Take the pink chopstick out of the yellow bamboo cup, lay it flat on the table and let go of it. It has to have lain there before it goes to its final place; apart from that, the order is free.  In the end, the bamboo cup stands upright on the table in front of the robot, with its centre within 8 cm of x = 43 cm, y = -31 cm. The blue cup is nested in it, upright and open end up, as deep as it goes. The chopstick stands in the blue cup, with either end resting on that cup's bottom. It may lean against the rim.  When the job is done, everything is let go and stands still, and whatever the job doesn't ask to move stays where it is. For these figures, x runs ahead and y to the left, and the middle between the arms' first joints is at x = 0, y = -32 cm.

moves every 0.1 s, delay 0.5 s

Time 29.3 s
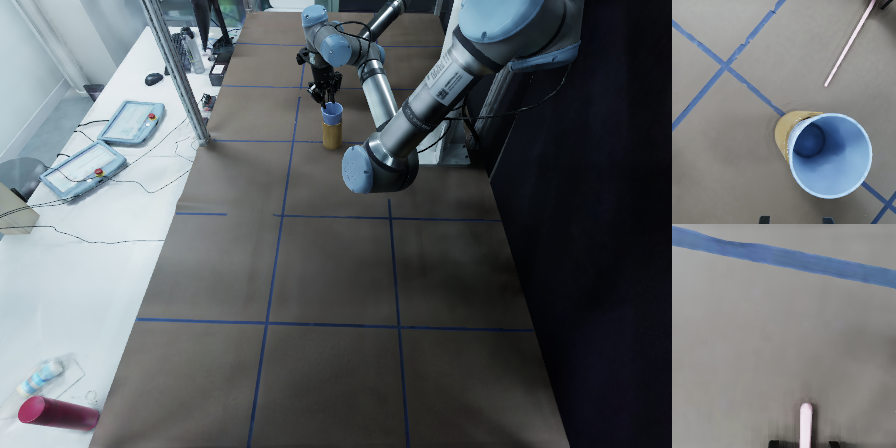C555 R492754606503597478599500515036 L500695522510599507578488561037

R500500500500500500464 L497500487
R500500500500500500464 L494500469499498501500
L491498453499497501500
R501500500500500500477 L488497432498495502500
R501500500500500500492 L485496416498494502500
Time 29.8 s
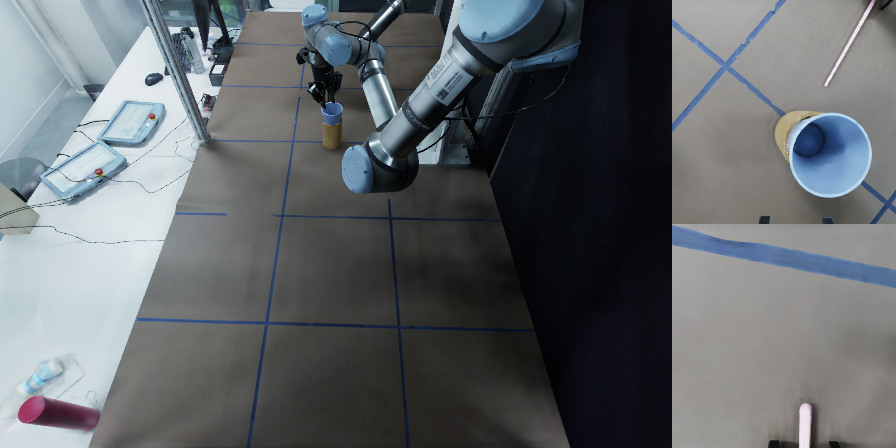C555 R492754606503597478599500515036 L500695522510599507578488561037

R501494500500500500494 L483496403498493502500
R501487500500500500494 L481495396498493502500
R501469499501500500494 L481495391498493502500
R500453498503500500494 L480494389498493502500
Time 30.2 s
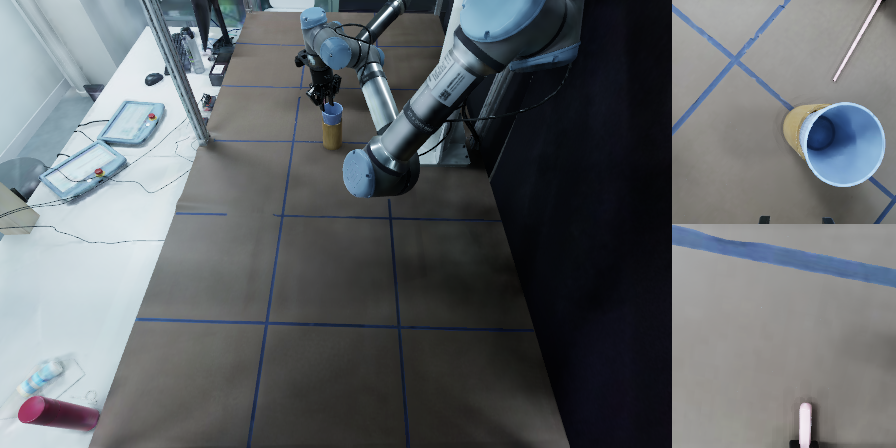C555 R492754606503597478599500515007 L498695516509599507578488562037

R499432495509500501494 L481494388498493502500
R500416491514500502494 L481494388498492503500
R500404487520500503494 L481494388497492503500
R501395484523500504494 L481494388497492503500
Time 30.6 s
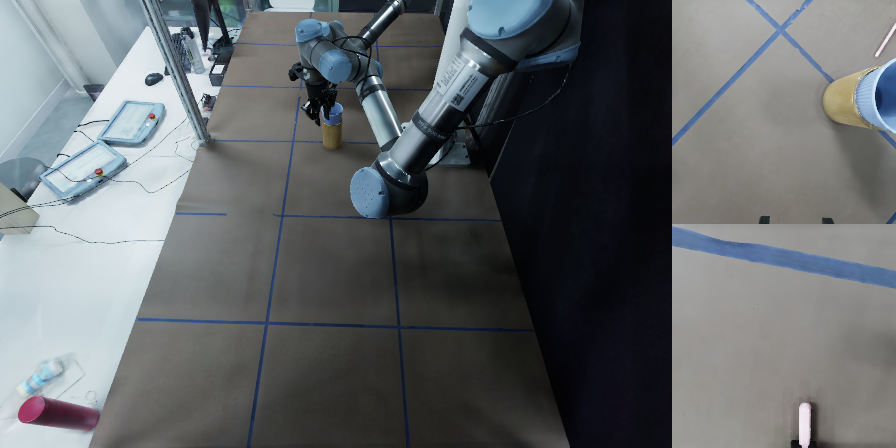C555 R493752606503597478599500515006 L494694491507600506574491567037

R502390484526500504494 L481494388497493503500
R503387484527500504494 L481494388498493502500
R503387482528500504494 L481494392498493502500
R504386480529500504494 L482494395498493502500
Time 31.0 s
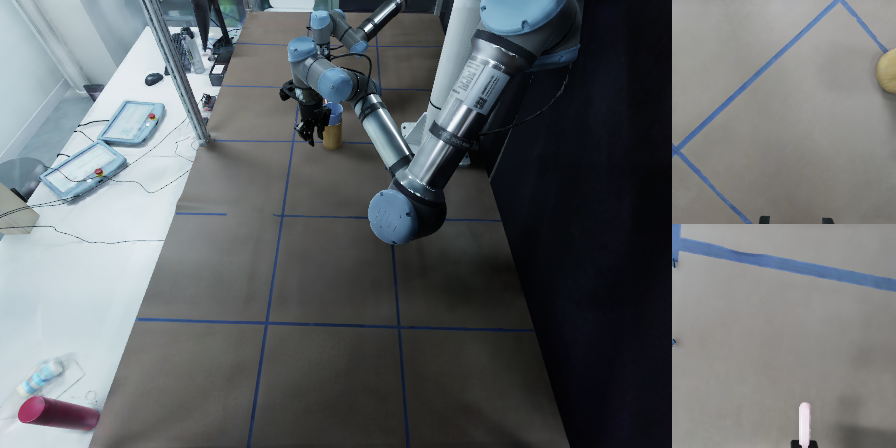C555 R493739605503599484599499515006 L490693467505600504570493571037

R505391470531499504494 L484496408498494502500
R507396459533499504494 L487497421498495502500
R509407443535499505494 L491498442499496501500
R511417430536499505494 L494499459499497501500
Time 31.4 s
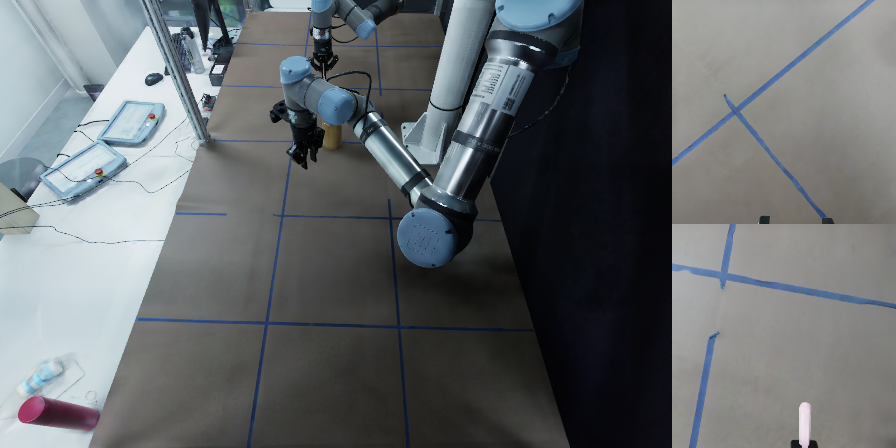C555 R493714600500600505599500514006 L485691441503600502566497575037

R512430421536500505494 L496499475
R512440416535499505494 L498500486
R511451423530499504494 L499500493
R510460431526499504494 L500500496
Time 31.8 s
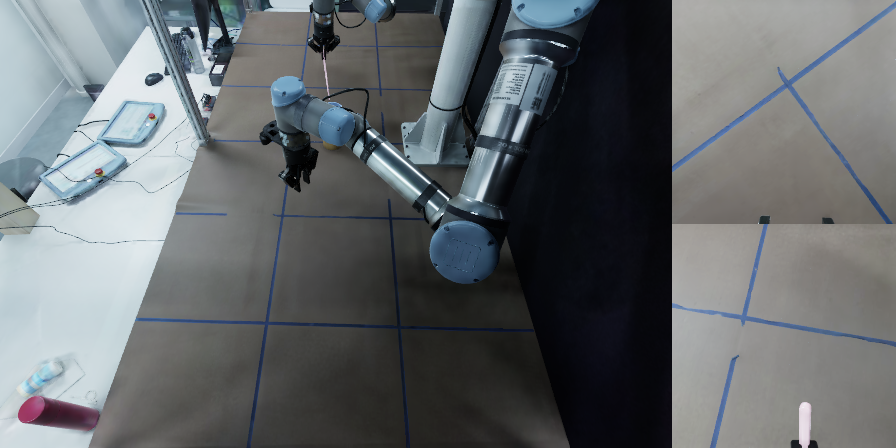C555 R494686592496594533599500514006 L481690416501600500561499579037

R507471449518499503494 L500500498
R505480464513500502494
R503487478507500501494
R501492487504500501494
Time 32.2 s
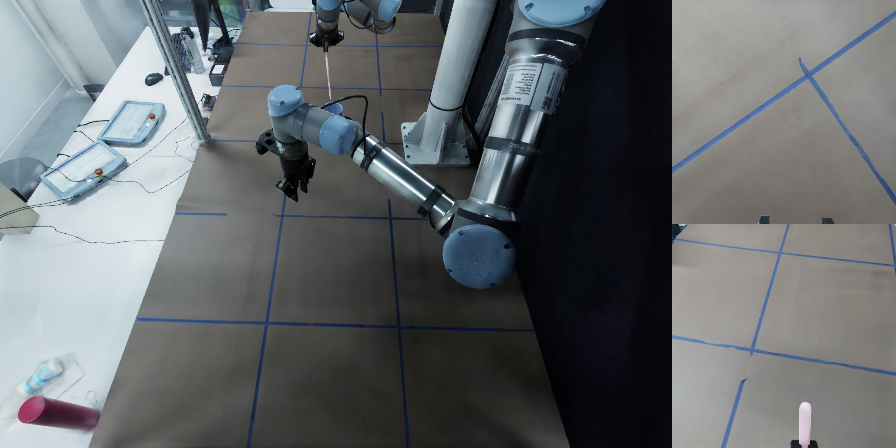C555 R496672576492582556599500514006 L480690411500600500560500580037

R500495493
R500497496
R500498498
R500498498
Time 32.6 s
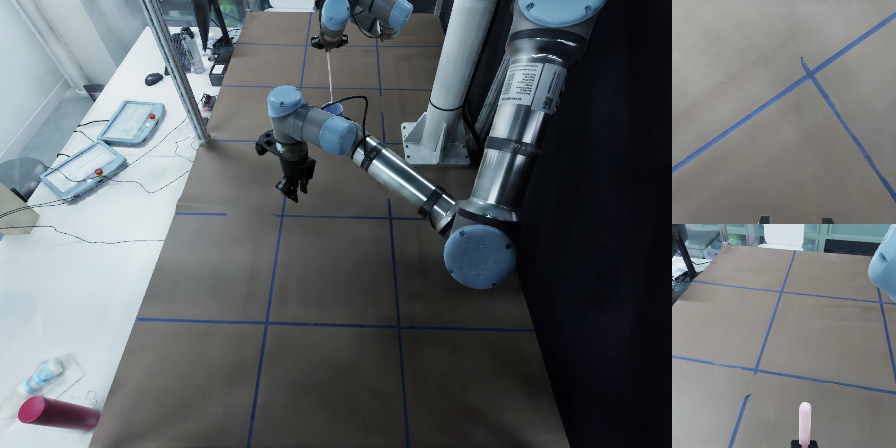C555 R499665563490571570599500515006 L480690410500600500560500580037

hold
hold
hold
R500507498
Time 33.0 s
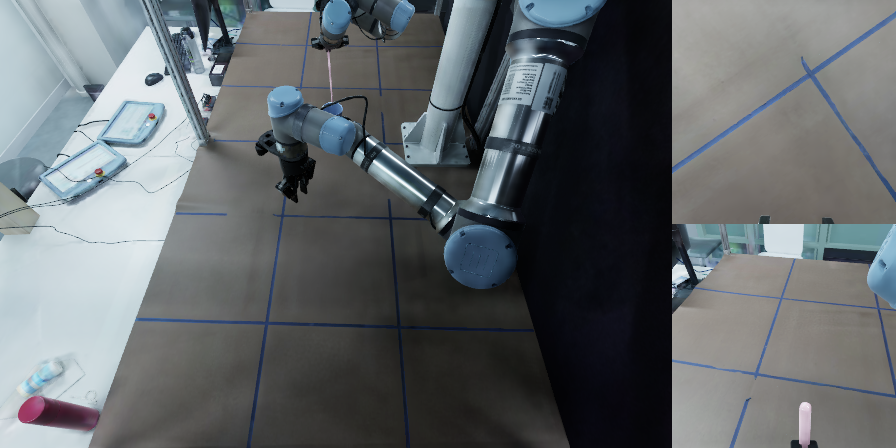C555 R499663561490569572599500515006 L480690410500600500560500580037

R500514496501500500494
R501528492503500500494
R501542488505500500494
R502555485506500501494
R502563483507500501494
R503564484506500501494
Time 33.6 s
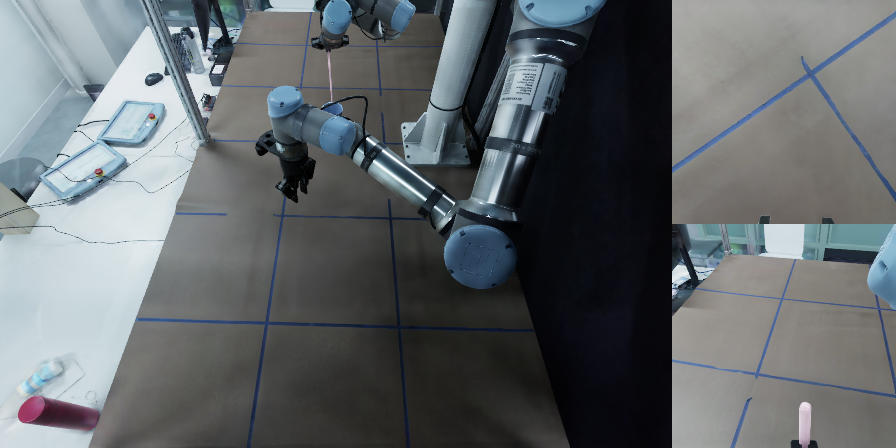C555 R499663560489569572599500515006 L480690410500600500560500580037

R503563485506500500494
R502555489504500500494
R502547492
R501535495
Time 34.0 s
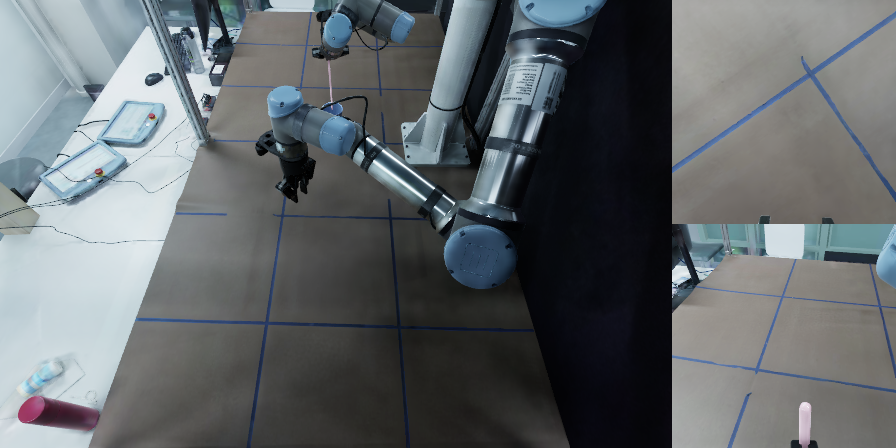C555 R499671557489567574599500515006 L480690410500600500560500580037

R501526498
R500517500
R500511501
R500507502
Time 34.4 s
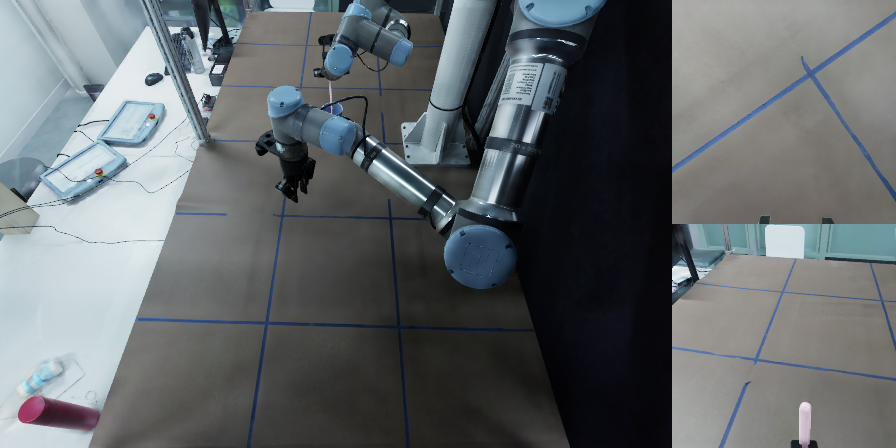C555 R500685553488563577599500515006 L480690410500600500560500580037

R500505502
R500504502
R500502502
hold
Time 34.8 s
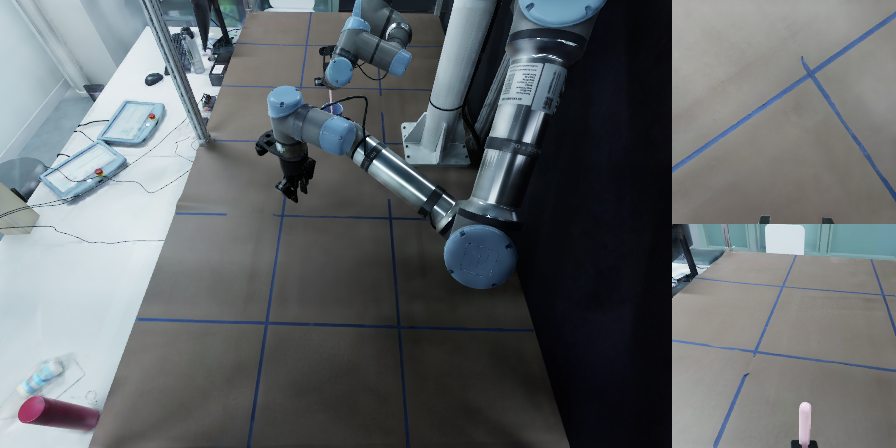C555 R500692551488563577599500515006 L480690410500600500560500580037

hold
hold
hold
R500499499500500500540
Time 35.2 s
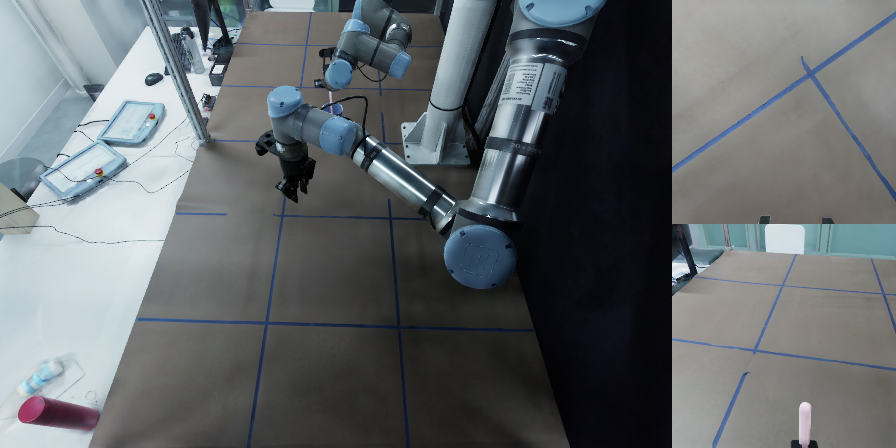C555 R500693552488562577599500515006 L480690410500600500560500580037

R500498499500500500540
R500498499500500500540
R500498499500500500540
R501495495500500500540
R502491490500500500528
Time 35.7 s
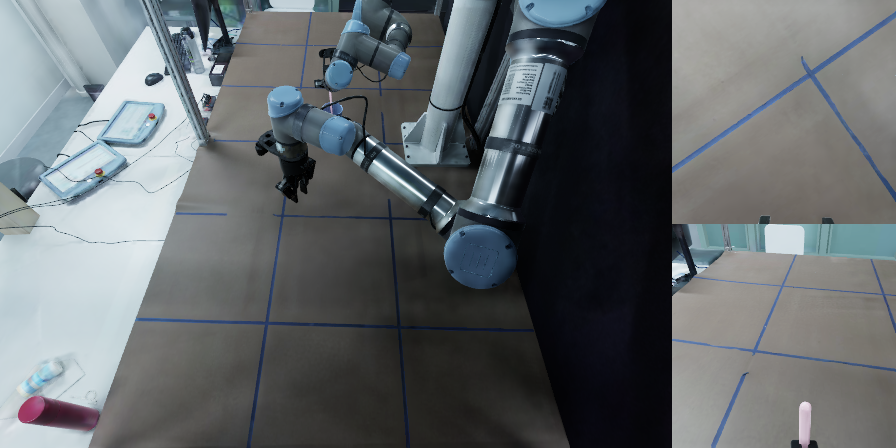C555 R500694552488562577599500515006 L480690410500600500560500580037

R503482479500500500514
R504473469499500500514
R505462462
R506454457
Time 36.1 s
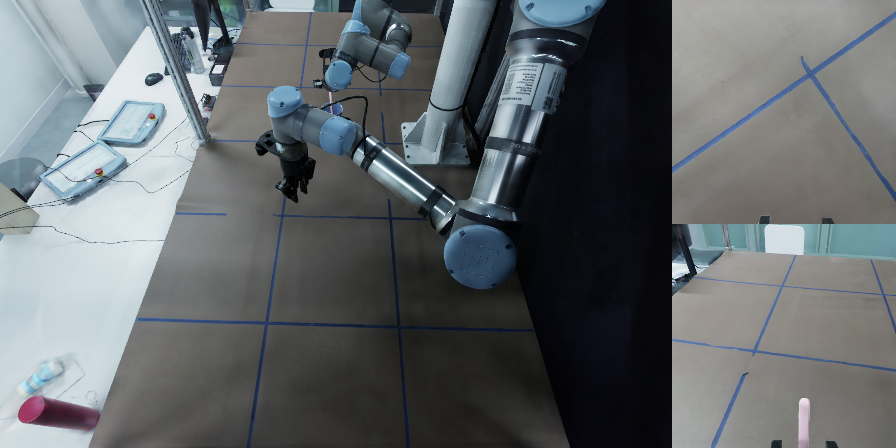C555 R500694552488562578599500515039 L480690410500600500560500580037

R506453460
R505455465
R504465474
R503474482
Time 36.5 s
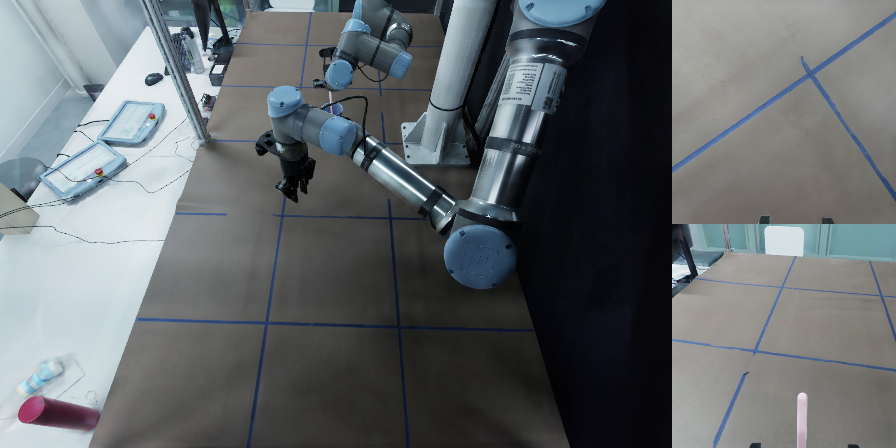C555 R501690547488562578599500515060 L480690410500600500560500580037

R502483488
R501490493
R501494495
R501496497
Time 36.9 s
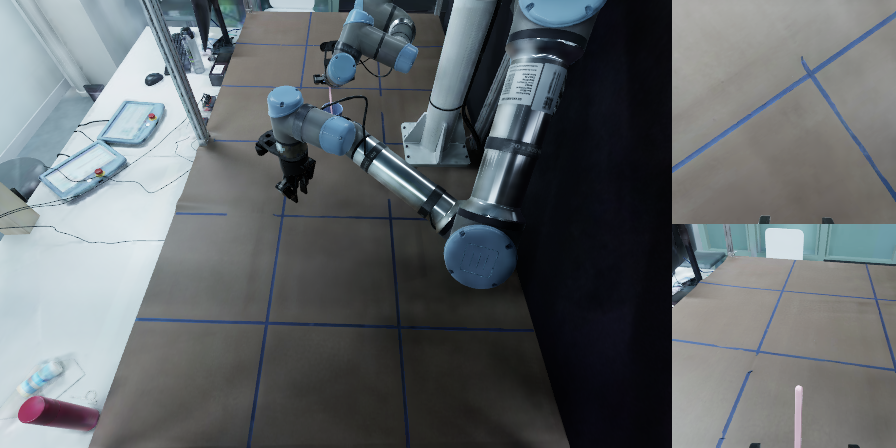C555 R502680539489562577599500515060 L480690410500600500560500580037

R501497498
R501497498
R500498499
R500498499
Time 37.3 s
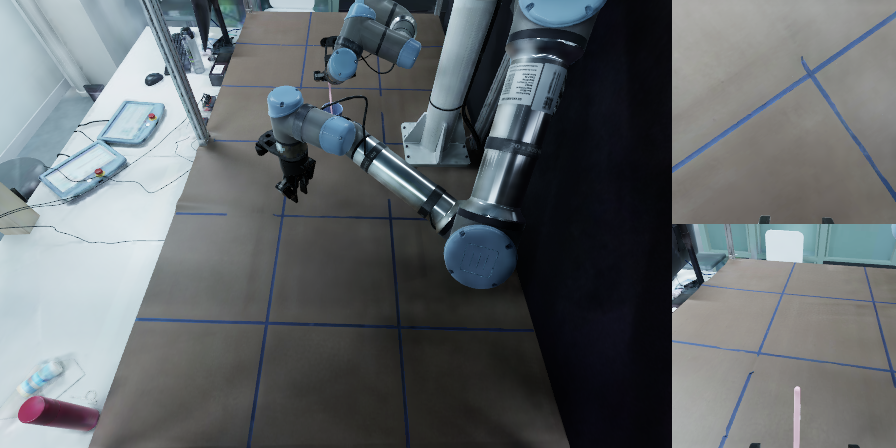C555 R502676536489562577599500515060 L480690410500600500560500580037

hold
hold
hold
hold
hold
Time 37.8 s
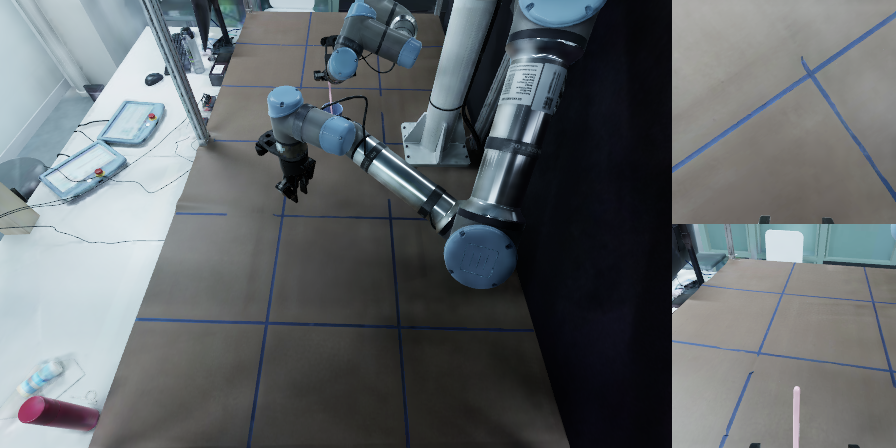C555 R503675536489562577599500515060 L480690410500600500560500580037

hold
hold
hold
hold
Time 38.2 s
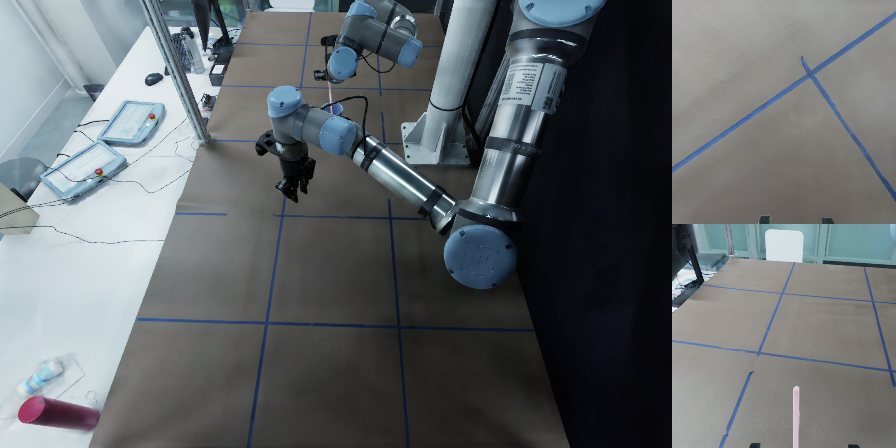C555 R503675536489563577599500515060 L480690410500600500560500580037

hold
hold
hold
hold
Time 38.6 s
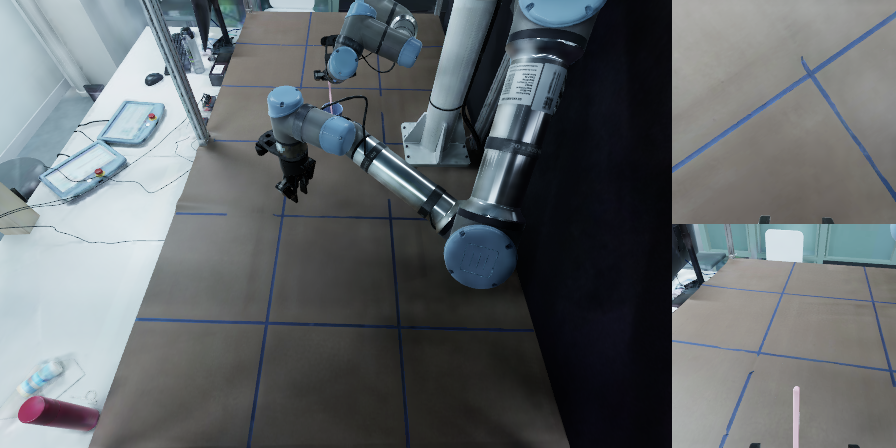C555 R503675536489563577599500515060 L480690410500600500560500580037

hold
hold
hold
hold
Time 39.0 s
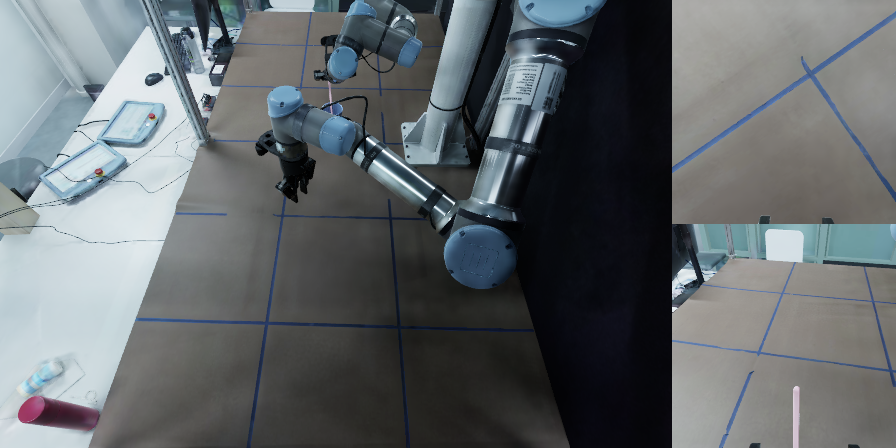C555 R503675536489563577599500515060 L480690410500600500560500580037

done
